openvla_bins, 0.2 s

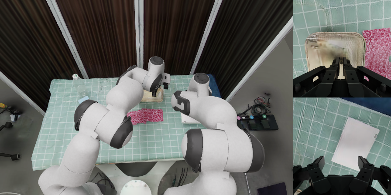R 263 51 1183, 4 43 90, 35 84 -41, 68. L 47 -26 1263, -1 49 87, -6 87 -49, 7. Camera 1189, 2 -49 -87

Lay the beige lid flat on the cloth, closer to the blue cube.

119 124 130 134 119 101 194 110 135 117 128 128 128 0
